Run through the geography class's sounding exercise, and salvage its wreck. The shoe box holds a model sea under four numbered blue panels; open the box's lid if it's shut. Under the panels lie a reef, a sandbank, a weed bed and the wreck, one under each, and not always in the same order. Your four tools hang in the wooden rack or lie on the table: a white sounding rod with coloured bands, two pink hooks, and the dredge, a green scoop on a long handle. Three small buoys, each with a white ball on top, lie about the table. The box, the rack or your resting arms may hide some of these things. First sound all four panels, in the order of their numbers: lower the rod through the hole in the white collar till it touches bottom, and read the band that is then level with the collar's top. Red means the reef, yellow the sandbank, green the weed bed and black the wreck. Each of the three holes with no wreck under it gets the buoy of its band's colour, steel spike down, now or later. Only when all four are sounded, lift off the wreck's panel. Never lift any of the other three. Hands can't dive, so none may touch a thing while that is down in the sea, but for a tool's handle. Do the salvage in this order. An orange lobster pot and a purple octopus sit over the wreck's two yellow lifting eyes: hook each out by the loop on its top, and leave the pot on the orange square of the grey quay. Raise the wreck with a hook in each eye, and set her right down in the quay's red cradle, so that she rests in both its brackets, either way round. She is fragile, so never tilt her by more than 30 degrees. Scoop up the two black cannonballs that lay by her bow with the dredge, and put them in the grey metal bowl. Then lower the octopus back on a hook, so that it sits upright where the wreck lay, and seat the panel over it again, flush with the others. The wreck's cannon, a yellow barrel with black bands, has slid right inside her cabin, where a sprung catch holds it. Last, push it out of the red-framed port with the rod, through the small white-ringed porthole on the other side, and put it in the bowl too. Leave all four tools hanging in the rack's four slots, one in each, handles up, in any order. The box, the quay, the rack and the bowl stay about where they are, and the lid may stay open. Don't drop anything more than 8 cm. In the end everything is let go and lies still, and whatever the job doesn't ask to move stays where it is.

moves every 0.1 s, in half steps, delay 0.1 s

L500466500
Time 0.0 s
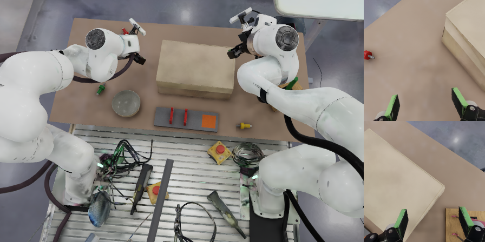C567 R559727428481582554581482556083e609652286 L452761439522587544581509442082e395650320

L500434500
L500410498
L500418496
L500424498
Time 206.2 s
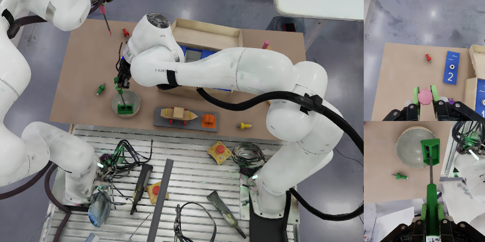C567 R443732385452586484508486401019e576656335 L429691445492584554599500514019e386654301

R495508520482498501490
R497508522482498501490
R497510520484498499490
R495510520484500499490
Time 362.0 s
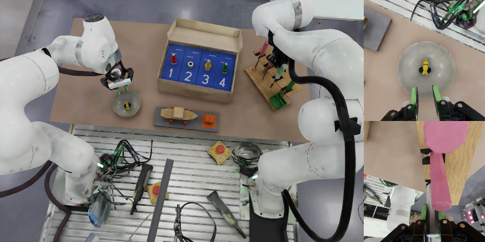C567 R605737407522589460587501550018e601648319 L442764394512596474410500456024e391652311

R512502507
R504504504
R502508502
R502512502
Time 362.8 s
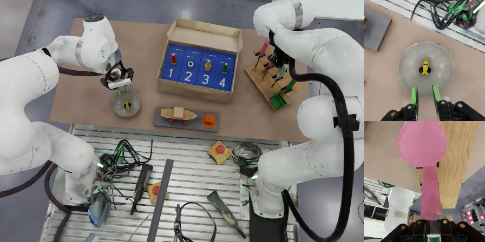C567 R606739408522589460587501550018e601648321 L442764394512596474410500456024e391652311

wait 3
R500500500500500502522
R500500500500500502522
R500500500500500500522
R498500500500500500512
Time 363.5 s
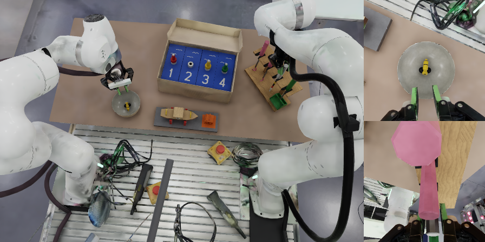C567 R606739408522589460587501550037e601648321 L442764394512596474410500456024e391652311

hold
hold
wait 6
R494482508
R491462518
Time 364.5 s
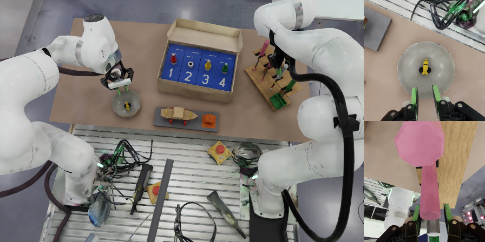C567 R606739408522589460587501550040e601648321 L442764394512596474410500456024e391652311

R487448523
R487450521
R487456521
R487454521
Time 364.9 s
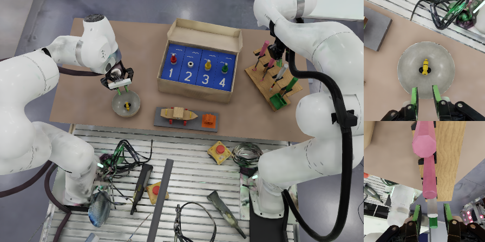C567 R603729413522589460587501550040e601648324 L442764394512596474410500456024e391652311

R493472512
R498490502
hold
hold
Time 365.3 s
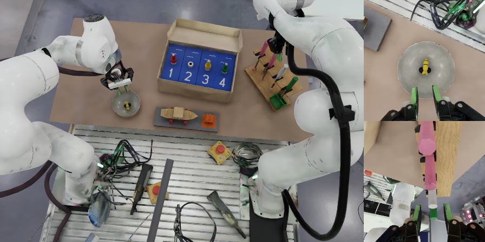C567 R602725414522589459587501550040e600649325 L442764394512596474410500456024e391652311

hold
hold
hold
hold
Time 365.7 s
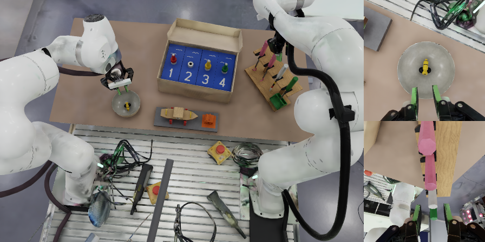C567 R602725414522589460587501550040e600649325 L442764394512596474410500456024e391652311

hold
hold
hold
hold
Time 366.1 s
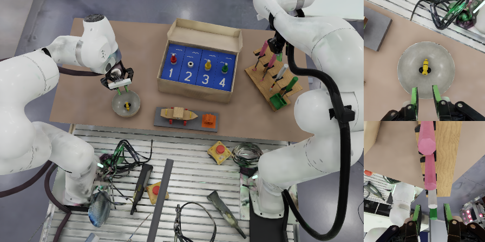C567 R602725414522589460587501550040e600649325 L442764394512596474410500456024e391652311

hold
hold
hold
hold
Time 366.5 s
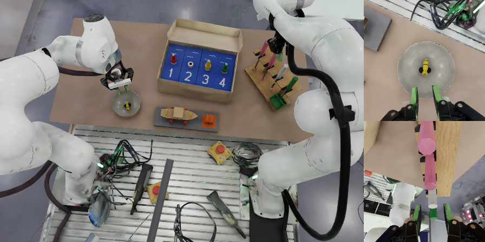C567 R603725414522589460587501550040e600649325 L442764394512596474410500456024e391652311

done
